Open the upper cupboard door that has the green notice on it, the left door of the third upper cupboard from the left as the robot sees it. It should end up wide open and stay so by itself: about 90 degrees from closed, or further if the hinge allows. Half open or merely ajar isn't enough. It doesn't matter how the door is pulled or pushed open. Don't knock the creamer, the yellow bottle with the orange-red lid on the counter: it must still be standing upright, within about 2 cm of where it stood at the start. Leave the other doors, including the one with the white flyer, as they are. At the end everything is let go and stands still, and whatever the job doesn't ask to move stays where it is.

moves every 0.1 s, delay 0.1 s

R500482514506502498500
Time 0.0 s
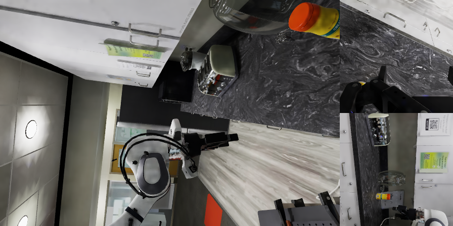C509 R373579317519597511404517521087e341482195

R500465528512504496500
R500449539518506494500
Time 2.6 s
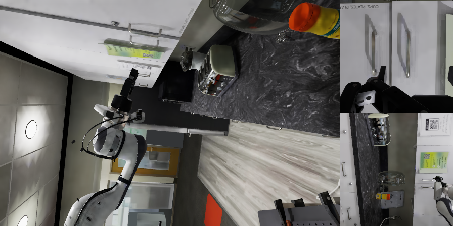C509 R372491384561529574423500564087e320481223

R501496503
R501498502
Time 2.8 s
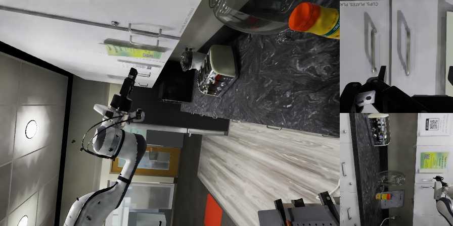C509 R372491385562528574423500564087e320481224

hold
hold
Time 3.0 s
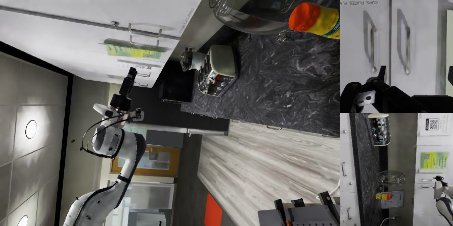C509 R373490385562528574423500564087e320481224

hold
hold
R509505510500500500460
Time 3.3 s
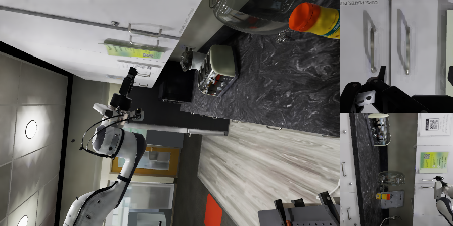C509 R373490385562528574423500564087e321481224

R519508520500500500460
R520509521500500500460
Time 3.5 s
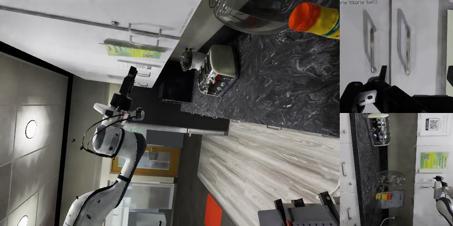C509 R373491386562527573424501564080e321481225

R523509526500499501460
R522508526500499501467
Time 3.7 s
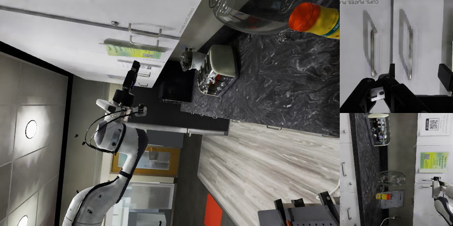C509 R377492389563527573424501565059e323480229

R519506526500499501477
R513504520500499501487
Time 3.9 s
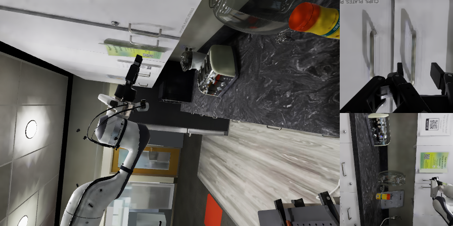C509 R381494393563527573424501565039e326480232

R510503517
R509503515
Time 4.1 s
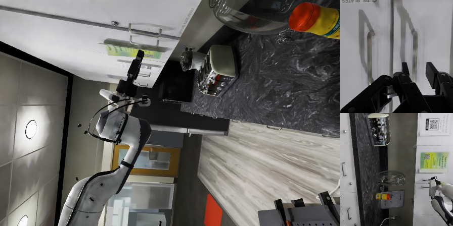C509 R383495396562527574423501564031e330479235

R508503513
R508504511
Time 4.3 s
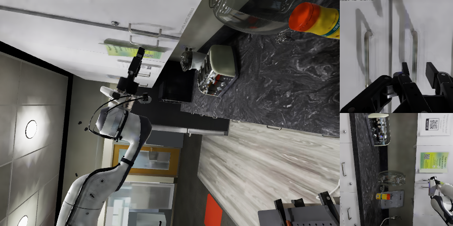C509 R384495398561527574423500564031e332479237

R508504509
R507504508
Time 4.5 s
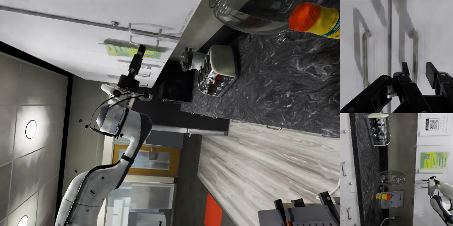C509 R386495399561527574423500563031e335479238

R506504508
R506504508
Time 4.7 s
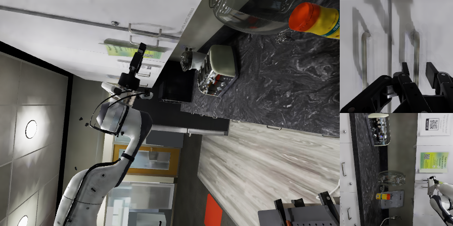C509 R387496401561527575423500563031e337479239

R504504506
R503503504
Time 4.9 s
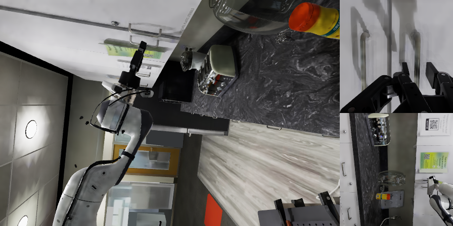C509 R388496402561527574423500563031e339479240

R501502502
R500502500
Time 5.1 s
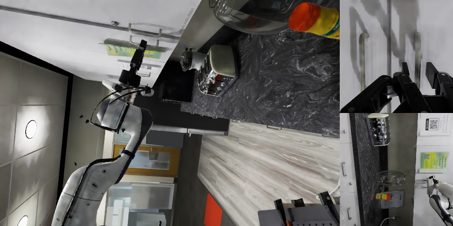C509 R388496403561527575423499563031e341479240

R499502499
R499503499
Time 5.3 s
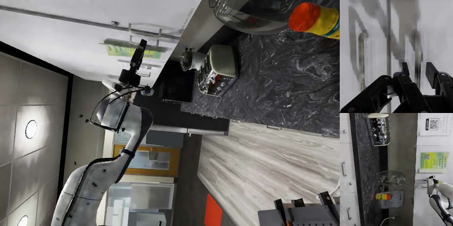C509 R388496403561527575423499563031e341479241

R498503499
R499502499
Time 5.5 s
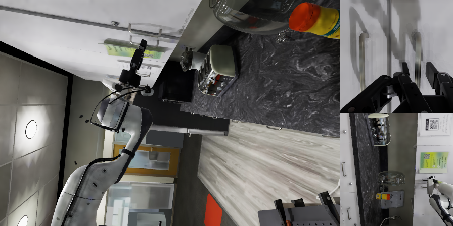C509 R388496403561527574423500564031e341479241

hold
hold
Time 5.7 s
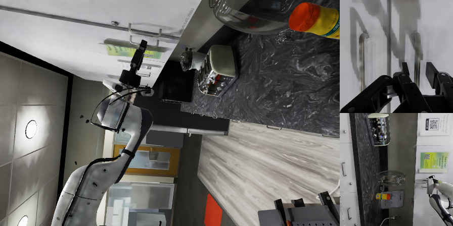C509 R388496403562527574423500564031e341479241

hold
hold
R499501500500499500469
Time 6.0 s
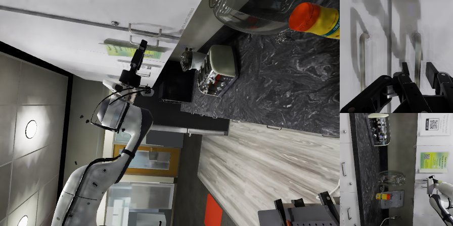C509 R388496403562527574423500564031e341479241

R499501500500499500469
R500501499500500500471
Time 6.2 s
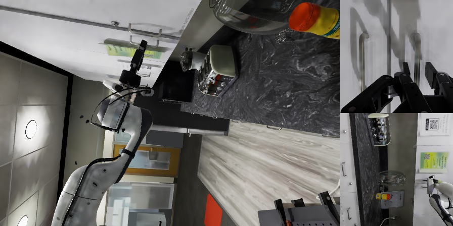C509 R388496403562527574423500564024e341479241

R500501499500500500481
R499501500500499501491
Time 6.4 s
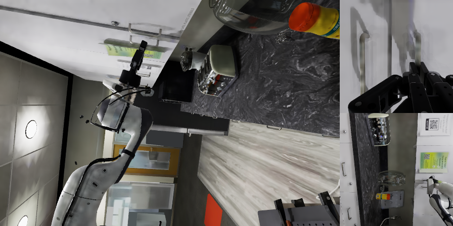C509 R388496403562527573424500564009e341479241

R499501500500499500491
R499501500500499500491
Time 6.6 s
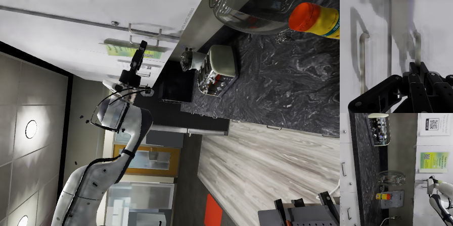C509 R388496403562527574424500564009e341479241

hold
hold
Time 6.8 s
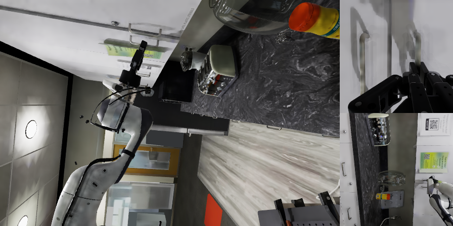C509 R388496402562527574423500564009e341479240

hold
hold
hold
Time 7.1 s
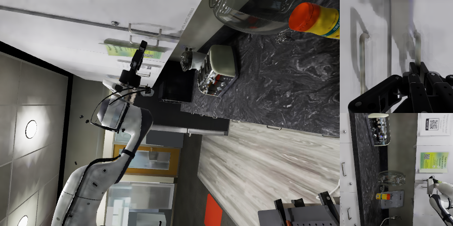C509 R388496403562527574423500564009e341479240

hold
R497501497
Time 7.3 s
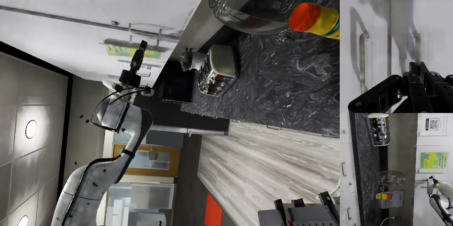C509 R388496403561527574423500564009e341479240

R494501494
R488501488501501499491
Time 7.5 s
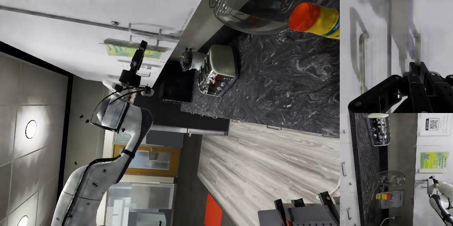C509 R388496403561527574423500564009e341479240

R482501482
R473501474502504498491
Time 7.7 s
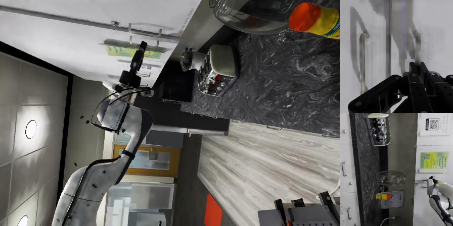C509 R387496402561527575422501563009e339479240

R465501468503504498491
R458501464504505497491
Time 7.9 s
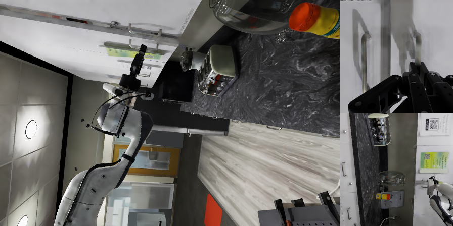C509 R385496399562526574423501564009e334479237

R453500463505504497491
R454500466505504497491
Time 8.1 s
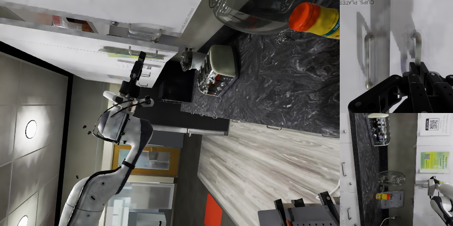C509 R380496395564524573424501565009e327480234

R452500469505504497491
R452500471505503497491
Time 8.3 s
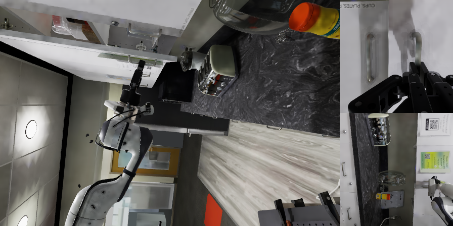C509 R374496390565521573425501567009e320481229

R454500474504503497491
R453500476504504497491
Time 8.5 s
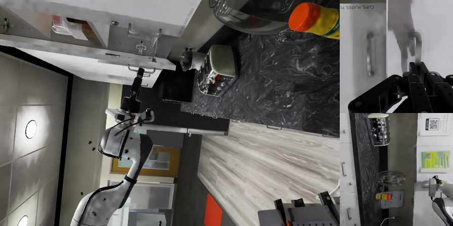C509 R368496386566518573426501567009e314483225

R452500478504504497491
R454500481504504497491
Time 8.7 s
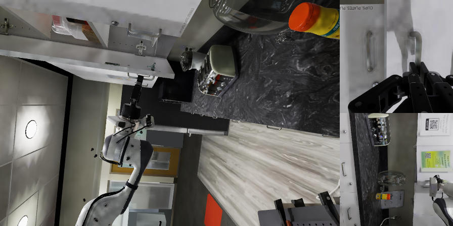C509 R361496382567516572427501568009e310485221

R453500483504504497491
R452500485504505497491
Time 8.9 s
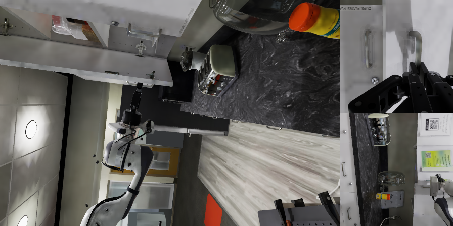C509 R355496380568514572427501569009e306487218

R455500487504505497491
R453500489504505497491
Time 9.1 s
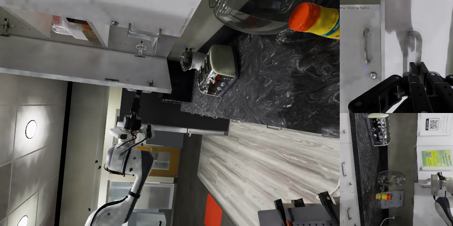C509 R348496377569511571428501569009e303489215

R452500491504505497491
R455500492504505497491
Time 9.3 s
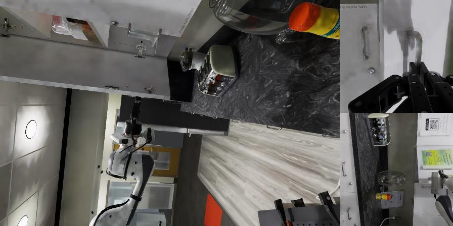C509 R341496376570509571429501570009e300491213

R454500495504505497491
R454500496504505497491
